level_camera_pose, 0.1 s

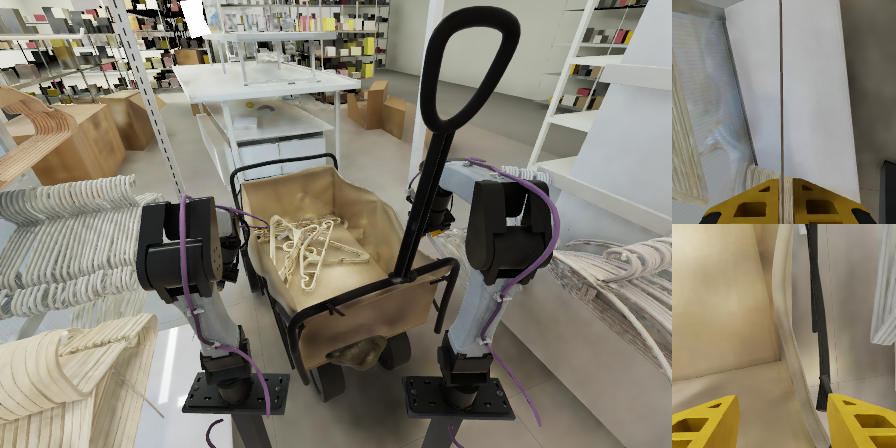R 242 478 669, 3 94 35, 96 -12 25, 39. L -346 572 569, -48 87 9, 88 46 14, 2. Camera 975, -1 55 84, 100 1 0
R561620417503594535596488525039 L413643392452587509588546514002

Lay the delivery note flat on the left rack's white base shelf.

R561620417504594535596487525040 L409650398450585519587547518000
